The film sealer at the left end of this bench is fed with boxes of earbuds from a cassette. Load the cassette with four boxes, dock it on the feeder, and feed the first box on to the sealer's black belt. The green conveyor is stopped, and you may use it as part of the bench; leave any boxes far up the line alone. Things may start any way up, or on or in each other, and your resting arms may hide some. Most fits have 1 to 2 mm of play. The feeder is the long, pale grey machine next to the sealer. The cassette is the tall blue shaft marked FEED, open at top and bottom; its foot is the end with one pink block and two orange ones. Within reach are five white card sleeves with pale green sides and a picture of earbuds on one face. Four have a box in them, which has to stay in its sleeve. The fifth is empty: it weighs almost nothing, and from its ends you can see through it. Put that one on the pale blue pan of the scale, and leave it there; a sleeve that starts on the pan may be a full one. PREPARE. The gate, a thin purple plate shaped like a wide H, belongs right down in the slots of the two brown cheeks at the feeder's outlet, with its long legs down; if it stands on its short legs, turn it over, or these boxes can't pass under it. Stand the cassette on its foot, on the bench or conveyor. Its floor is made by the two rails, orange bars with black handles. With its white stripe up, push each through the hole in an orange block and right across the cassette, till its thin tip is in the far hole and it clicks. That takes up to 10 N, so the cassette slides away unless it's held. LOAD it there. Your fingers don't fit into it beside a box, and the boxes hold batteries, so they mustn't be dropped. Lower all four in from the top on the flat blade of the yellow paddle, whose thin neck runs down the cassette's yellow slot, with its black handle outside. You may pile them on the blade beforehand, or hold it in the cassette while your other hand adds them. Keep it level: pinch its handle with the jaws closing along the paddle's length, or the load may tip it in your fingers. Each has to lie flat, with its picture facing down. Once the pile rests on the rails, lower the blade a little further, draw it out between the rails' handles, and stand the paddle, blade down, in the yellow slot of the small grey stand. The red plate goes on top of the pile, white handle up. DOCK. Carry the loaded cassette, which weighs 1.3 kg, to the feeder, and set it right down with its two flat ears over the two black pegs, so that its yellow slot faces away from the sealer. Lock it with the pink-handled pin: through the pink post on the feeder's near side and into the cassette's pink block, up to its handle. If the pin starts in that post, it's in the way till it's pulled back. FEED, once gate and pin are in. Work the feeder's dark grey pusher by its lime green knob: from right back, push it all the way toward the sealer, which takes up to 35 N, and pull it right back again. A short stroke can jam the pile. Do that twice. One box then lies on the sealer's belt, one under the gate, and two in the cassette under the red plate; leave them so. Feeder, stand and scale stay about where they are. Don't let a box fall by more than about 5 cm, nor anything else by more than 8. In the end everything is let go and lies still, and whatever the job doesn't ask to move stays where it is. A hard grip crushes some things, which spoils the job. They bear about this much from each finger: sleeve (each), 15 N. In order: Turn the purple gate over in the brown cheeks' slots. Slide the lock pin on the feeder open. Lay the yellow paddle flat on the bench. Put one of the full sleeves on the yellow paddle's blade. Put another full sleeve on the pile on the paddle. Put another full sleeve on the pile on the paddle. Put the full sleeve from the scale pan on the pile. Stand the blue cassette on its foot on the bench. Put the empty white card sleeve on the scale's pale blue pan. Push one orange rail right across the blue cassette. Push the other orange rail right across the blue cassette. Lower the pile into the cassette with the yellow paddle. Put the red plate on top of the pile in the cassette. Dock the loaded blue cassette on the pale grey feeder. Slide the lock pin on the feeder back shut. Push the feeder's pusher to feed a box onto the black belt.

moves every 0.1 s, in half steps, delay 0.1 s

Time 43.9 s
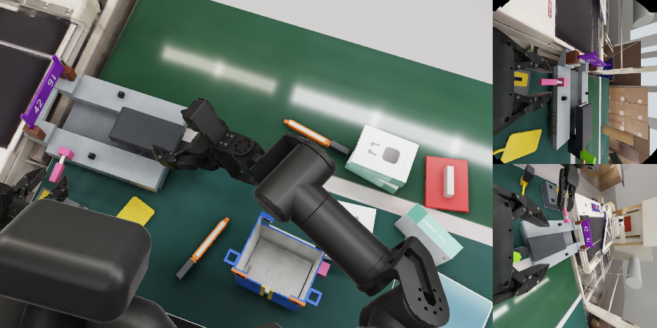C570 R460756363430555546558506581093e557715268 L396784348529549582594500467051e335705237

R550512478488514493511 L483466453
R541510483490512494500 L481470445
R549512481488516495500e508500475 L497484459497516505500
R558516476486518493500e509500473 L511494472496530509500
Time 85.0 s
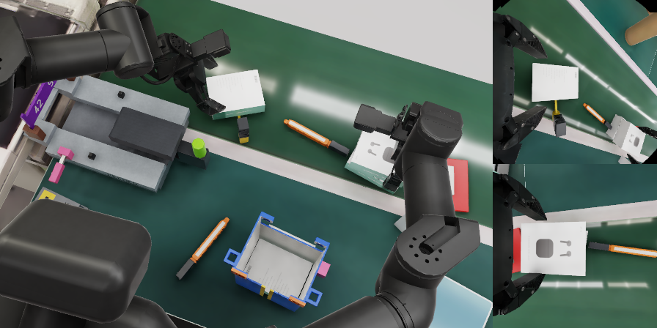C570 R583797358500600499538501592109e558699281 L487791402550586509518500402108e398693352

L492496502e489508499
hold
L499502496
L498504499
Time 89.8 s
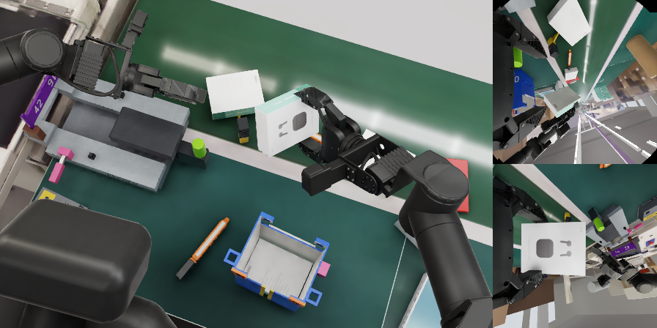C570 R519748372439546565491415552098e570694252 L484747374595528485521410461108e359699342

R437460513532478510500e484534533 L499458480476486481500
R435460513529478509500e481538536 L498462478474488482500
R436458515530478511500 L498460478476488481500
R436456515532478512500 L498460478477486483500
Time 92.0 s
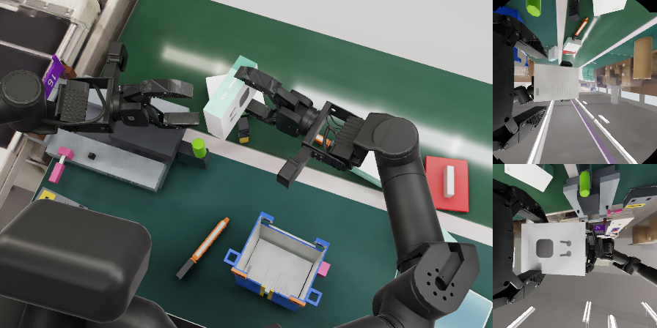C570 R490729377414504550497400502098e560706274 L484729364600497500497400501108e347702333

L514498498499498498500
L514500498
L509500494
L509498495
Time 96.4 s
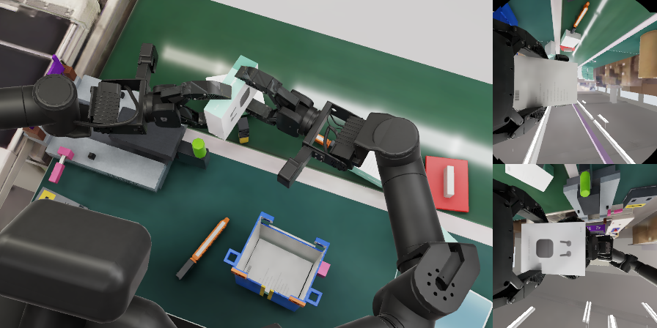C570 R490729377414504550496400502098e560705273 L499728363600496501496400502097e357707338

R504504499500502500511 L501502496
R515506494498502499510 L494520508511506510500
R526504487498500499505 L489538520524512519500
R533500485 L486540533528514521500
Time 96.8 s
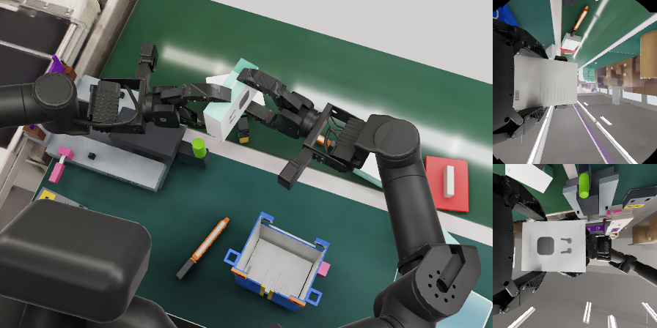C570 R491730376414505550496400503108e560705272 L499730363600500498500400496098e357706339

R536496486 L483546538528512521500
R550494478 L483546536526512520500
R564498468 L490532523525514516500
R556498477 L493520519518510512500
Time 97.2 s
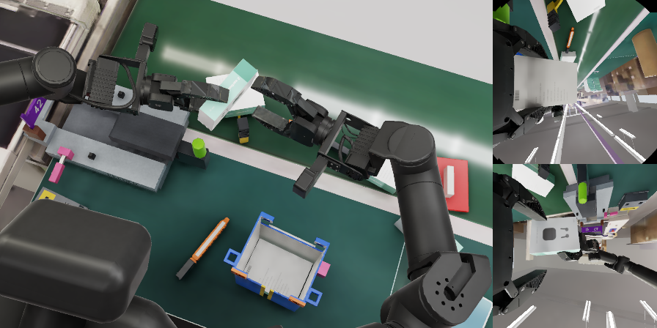C570 R498729371413504549497400503108e562704269 L495740370598516490513404476098e361702343

R545518492488512495500 L491522521518510514500
R541536499475520492500 L489534522526512518500
R546550494469524492500 L487536528528514519500
R545550492469522492500 L487536528528516519500
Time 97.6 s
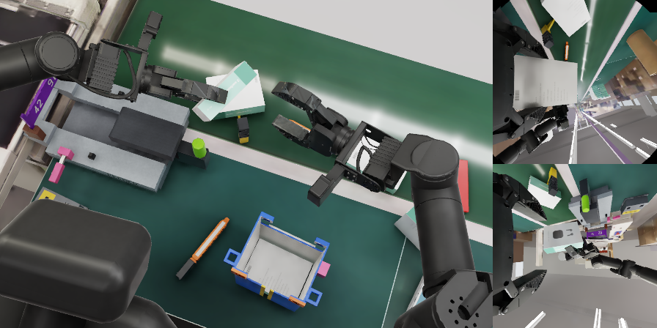C570 R507733370419513557494401514108e566701263 L493746374595529486522411459098e365698345

R545548492469522492500 L487536530528514521500
R546544494471522491500 L487536528528514521500
R545544492471522491500 L487538528528514519500
R546544494471522491500 L487538528526514520500
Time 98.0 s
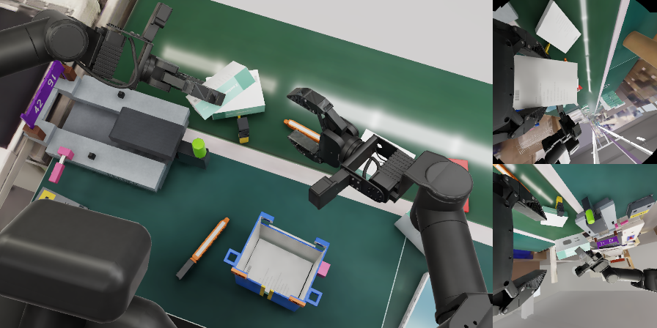C570 R516742369430530564493407536108e569698254 L490755380587546484529426439098e370694348

R545542496471522491500 L487538528526514520500
R543538497471522491500 L487534530528514519500
R543536497471522493500 L487534530528514519500
R545536496471522493500 L486538526528514521500
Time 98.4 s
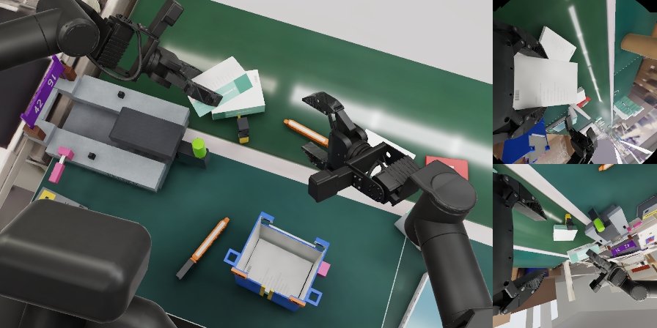C570 R525750369443548566495417556108e571695248 L486763386578561487531444423098e375691350

R545540496471522491500 L486538526528514521500
R545538496471522491500e501500489 L486540526528514521500
R545538496471522491500e498504494 L487538528528514519500
R545536498473524493500 L487538528528514519500
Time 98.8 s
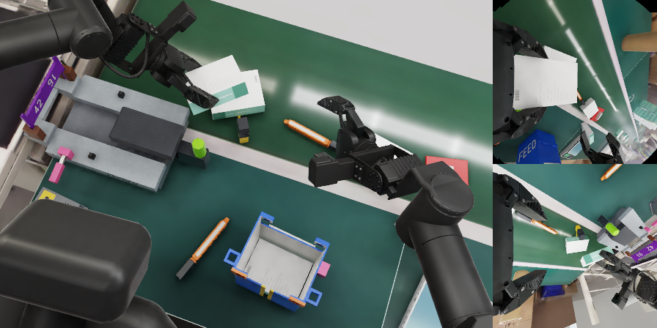C570 R533758368455563563500430571108e571693246 L483770391568573493530463412098e379689352

R541536497473522493500 L487538530528514519500
R541536497471522491500 L489538530528514519500
R541536499471522491500 L489538530528514521500
R539536500471522493500 L487538530528516521500
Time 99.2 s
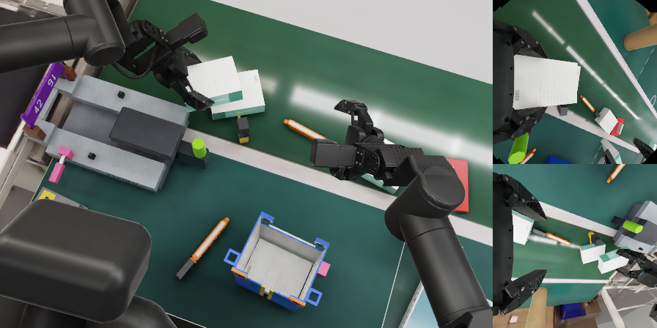C570 R544767367471580552511448585108e571694249 L480780398555584504524489403098e385687353

R541538499471522493500 L494520518518510512500
R544536501471522493500 L500504506
R544536501473522491500 L503496503
R546536500473524491500 L502496501
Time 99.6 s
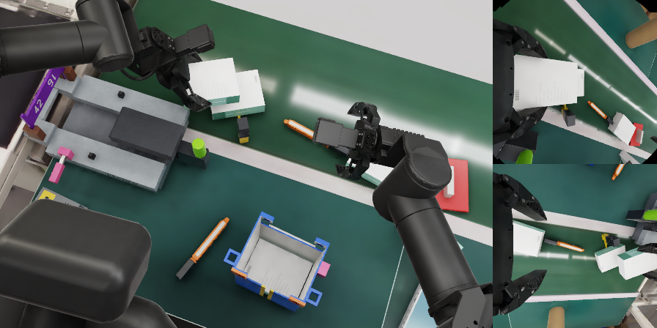C570 R551774366480590539521465591108e569696255 L478784400549587509519500402097e388687353

R543538499471524491500 L502498501
R546538500471522491500 L503498503
R528522503484512494500
R526518503486512495500
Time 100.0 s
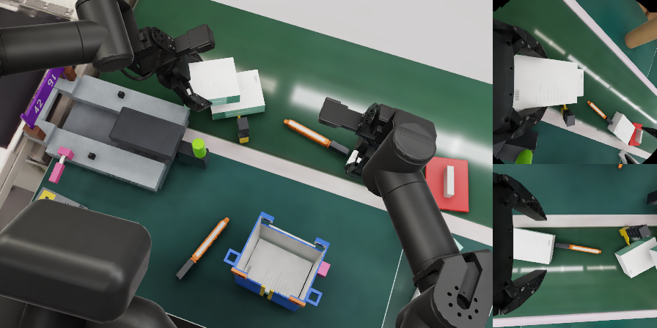C570 R560782366492597521535483592108e565699267 L478784401549587510519500402097e388687353

R532522498482516494500
R529524501482514494500
R519514501491508496500
R516510500493508496500
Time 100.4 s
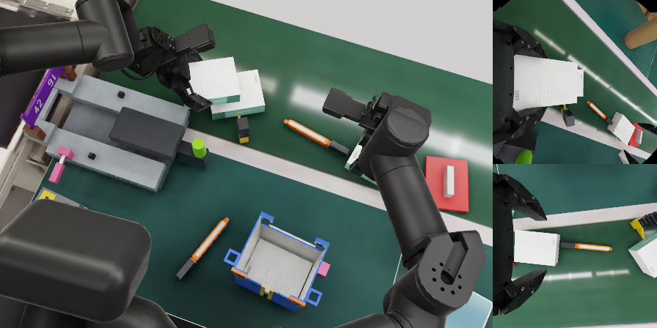C570 R564787366496599511542492590108e561700275 L479784401549587510519500402097e388687353

R520512497491508496500
R516512500491506496500
R516510500491506498500
R514508498491506498500
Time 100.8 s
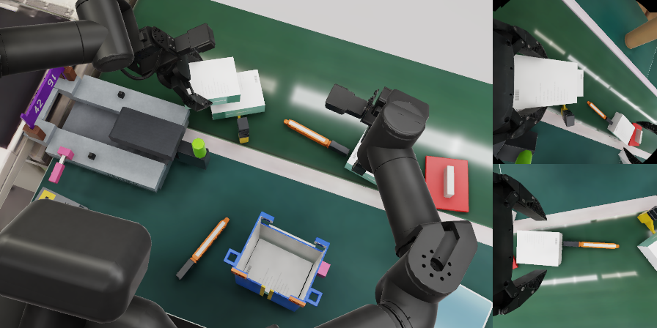C570 R567789365498600506546496589108e559700278 L479784401549587510519500402097e388687353

R516508498493506498500
R515508500493506496500
R512506499495506497500
R506502500
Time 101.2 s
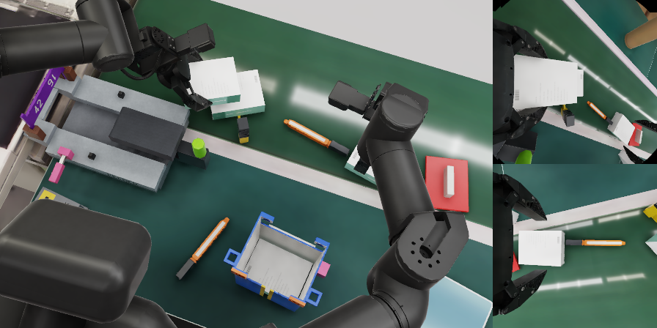C570 R569791365499600500550500587108e556701283 L479784401549587510519500402097e388687353

R506500498
R504500499
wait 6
L524516498498500499500
L545532498
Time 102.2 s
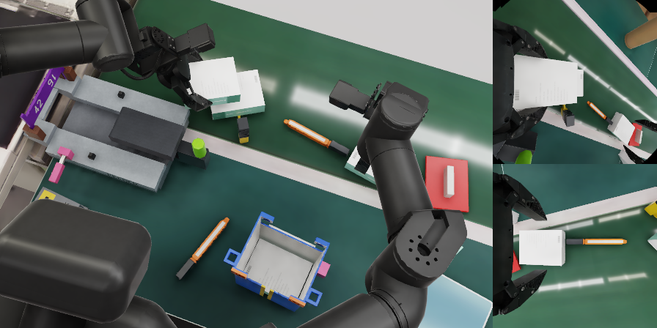C570 R570791365500600500551500586108e556701283 L479784401549587510519500402097e389688353

L550538493
L537532498
L528526503
L524522504498500501500
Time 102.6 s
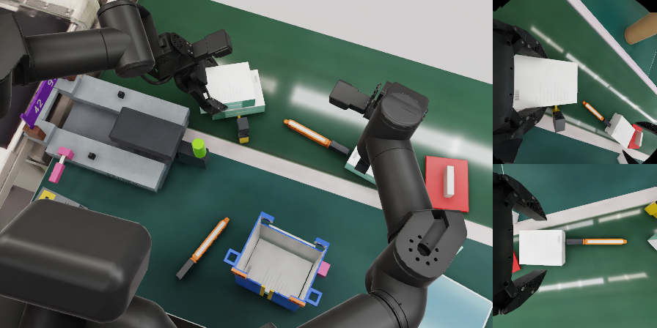C570 R570791365500600500551500586108e556701283 L488790401550586509518500402097e398692352

L519518501
L513516503
L511514501
L508514500
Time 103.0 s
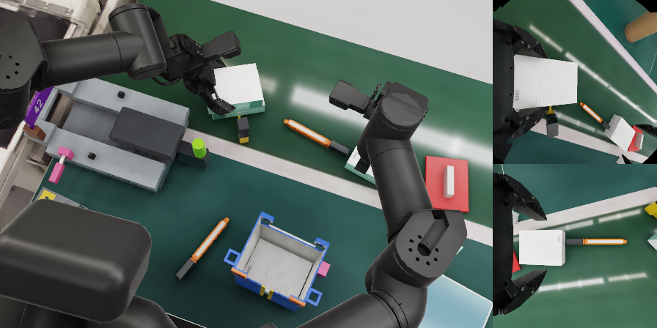C570 R570791365500600500551500586108e556701283 L492792402549587508518499402097e404694351

L506508498
L503504503
L503502510502498499500
L503502512
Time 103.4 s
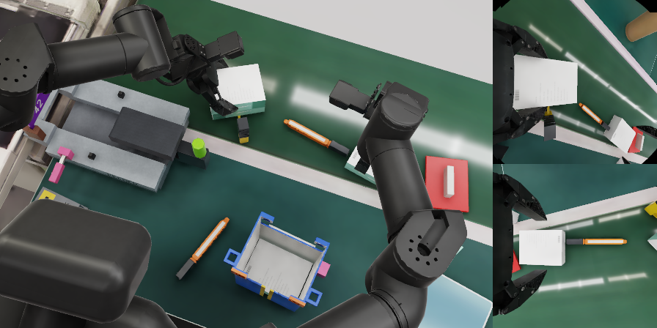C570 R570791365500600500551500586108e556701283 L493793403550586508518499402097e406695350

L499502504
hold
hold
hold
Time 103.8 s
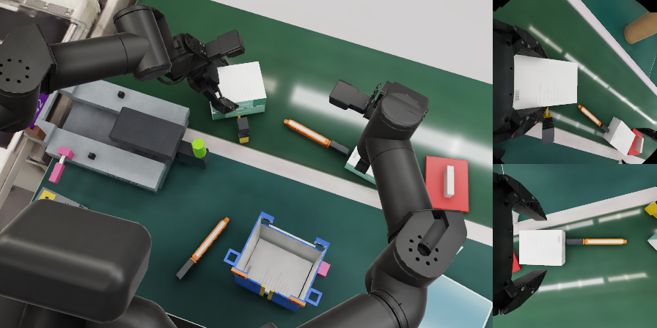C570 R570791365500600500551500586108e556701283 L493793404550586509519500402097e407696350

hold
R502514499 L500502500500500500514
R502528499 L500502500500500500511
R498548499 L502492506502500499510
R496560499 L503484510502500499505
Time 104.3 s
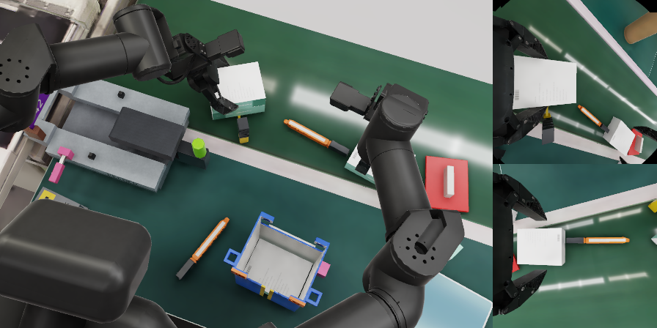C570 R570794366500600500551500586108e554702284 L494793404550586509519500402105e407695350

R497564497 L496474507
R498560494 L488472503
R498538494 L488484501
R497516497 L487484497
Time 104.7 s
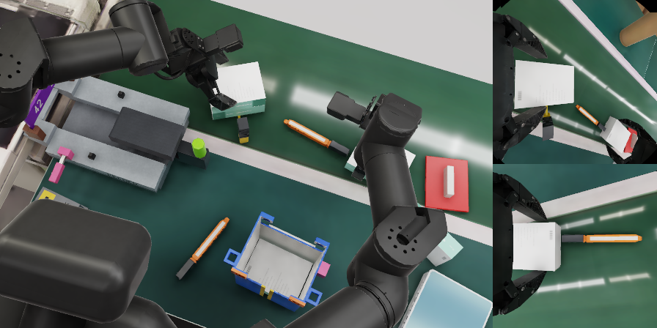C570 R570805366500600500551500586108e550707287 L493789405551586510519501402108e405693351

R498504499 L484480494
L479476497
L480478495
L481484493
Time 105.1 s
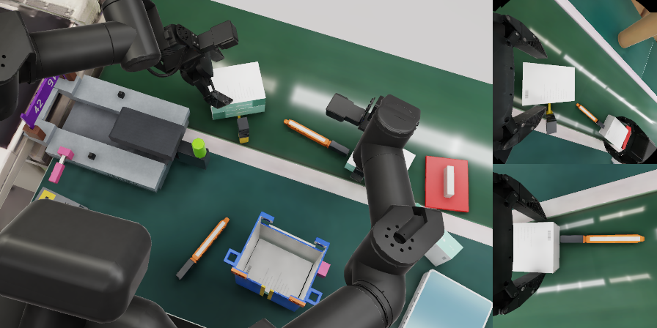C570 R570806366500600500551500586108e549707287 L490785404551586510519501402108e400690352

L484488494
L486492495
L486492495
L486492495
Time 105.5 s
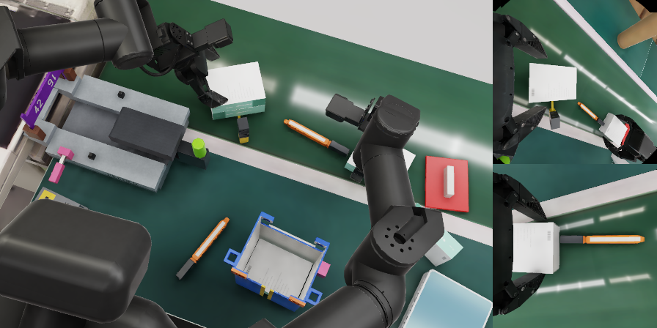C570 R570806365500600500551500586108e549708287 L488782403551586510519501402108e397688353

L486492495
L489494497499500502500
L493498498
L496500499
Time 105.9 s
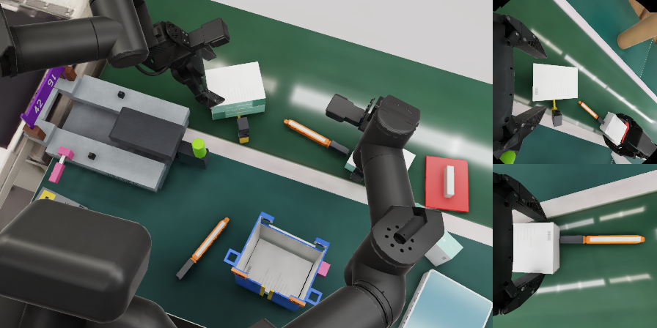C570 R570806365500600500551500586108e549708287 L487780402550586510519501402108e394687353

L496502499
L496502499
hold
hold
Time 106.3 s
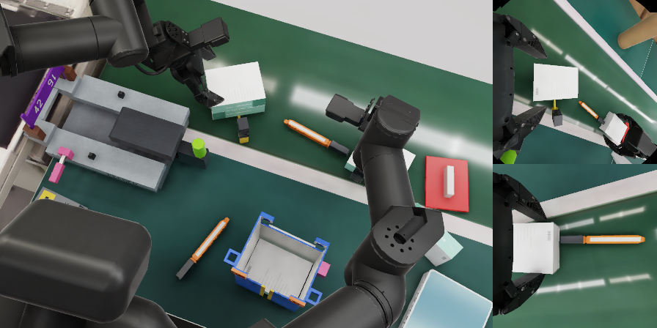C570 R570806365500600500551500586108e549708287 L486780402550586510519500402108e394686353

R500500500500502500495
R500500500500502500495
R499500502500500500495
R499500502500500500492
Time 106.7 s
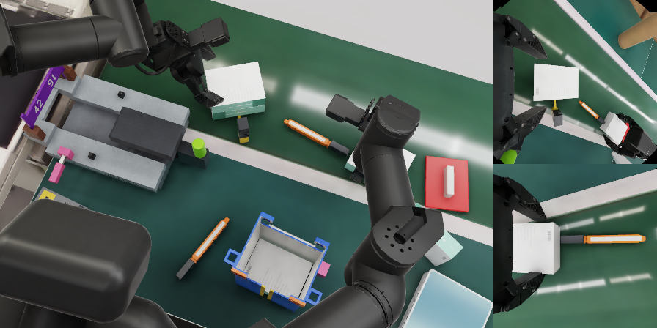C570 R570806365500600500551500586105e549708287 L486780402550586510519500402108e395686353

R499500502500500500492
R500500500500500500492
R500500500500500500494
hold
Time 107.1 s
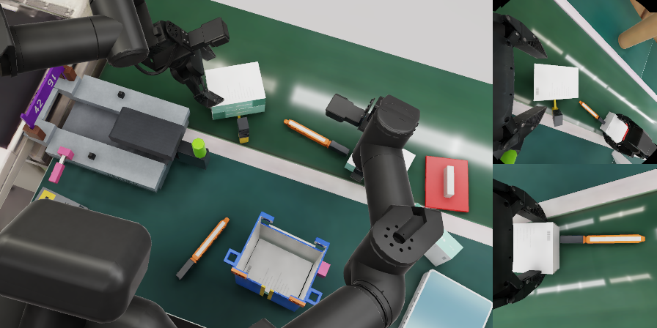C570 R570806365500600500551500586098e549707287 L486780402550586510519500402108e394686353

hold
hold
R500500500500500500507
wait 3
R502470501 L499496490491496496500
R504440501 L499492480483494490500
R509424504 L497490482482492488500
R483438507513492501500 L496486485482490488500
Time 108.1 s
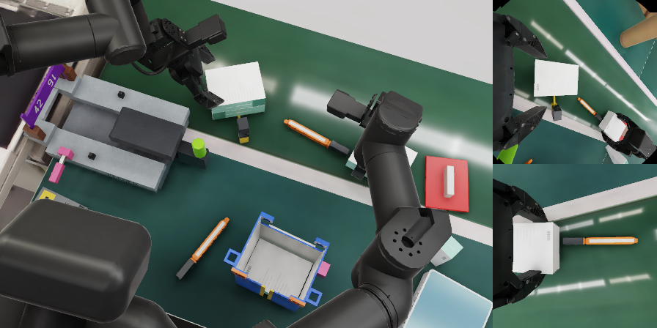C570 R570800365499600499551501586098e553705285 L486779400553585505521492403108e393687353

R455450508522482506500 L503476481479490485500
R457470501517484508500 L499482488487492489500
R459470501518484506500 L497484488487492489500
R447462504524482506500 L501476481480492487500
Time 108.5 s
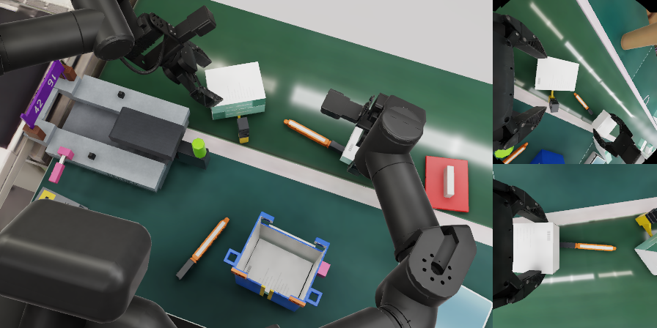C570 R563791366496599511543492590098e560702276 L486776396560580498526479406108e389687353

R460468498518486506500 L499482490485492491500
R462468496518486506500 L500480492487492489500
R451462501526482505500 L500474485482490486500
R463472500518486506500 L498484492487492491500
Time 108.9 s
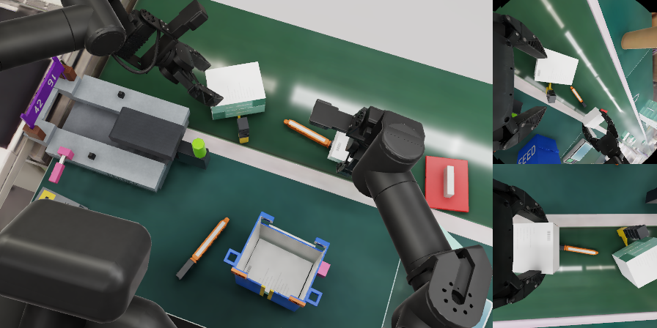C570 R554784367490596525533479592098e565700266 L486771393566574492529465411108e385688353

R464472495518486506500 L499482488487492489500
R454462498526482505500 L501474481479490485500
R443454495529478507500 L498470484477488483500
R444458492529478507500e511498447 L500470484477488483500
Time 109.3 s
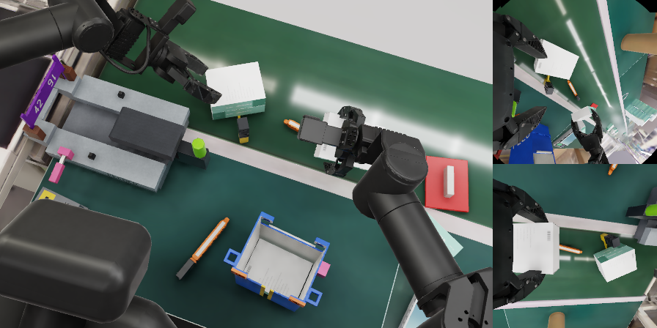C570 R544777367482590540523465591098e568698257 L487766390573567488531452418108e381689352

R445458494529478507500e509498450 L497472482477488485500
R446460492529478507500 L497472480477488485500
R447460494531478506500 L499470482477488483500
R448460493531478506500 L498470484479488483500
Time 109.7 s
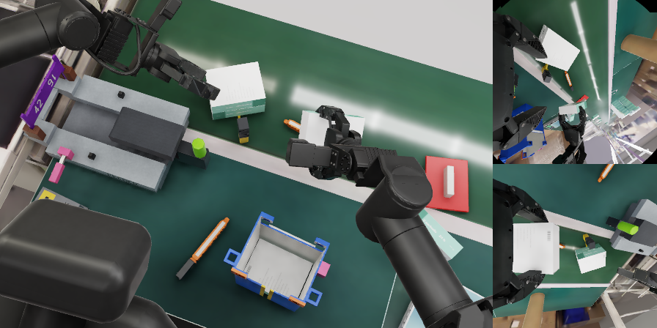C570 R533768366470579554511446584098e570697248 L487759387582556484531435430108e375691350

R446464492529478507500 L500464485479488483500
R445464494527478507500 L501456489481488482500
R447464494527476509500 L501460489481488482500
R449462495529476509500 L501466487479488483500
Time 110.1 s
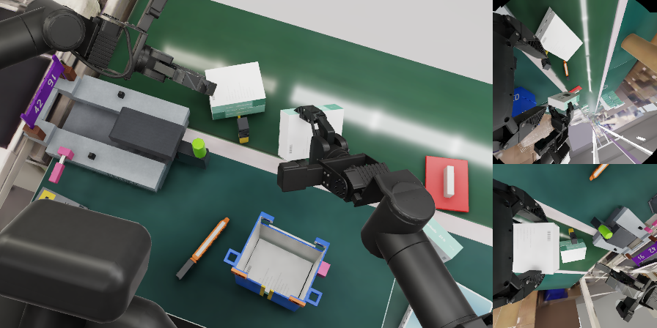C570 R520760365456564563501430571098e571696244 L487751383589543483527422444108e370693348

R456464497529480507500 L500472484477488483500
R451462496529480507500 L500470485479488483500
R448460497529478509500 L498472486479488485500
R446460498527476509500 L498470484477486485500
